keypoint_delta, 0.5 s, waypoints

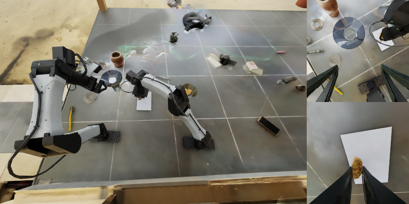R -76 704 396, -8 99 7, 98 9 -18, 24. L -292 489 350, 21 89 41, 90 -1 -44, 98. Camera 750, 3 89 45, 100 -3 0

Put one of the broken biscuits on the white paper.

R498518494512502491503498494 L500500500504500498496500502
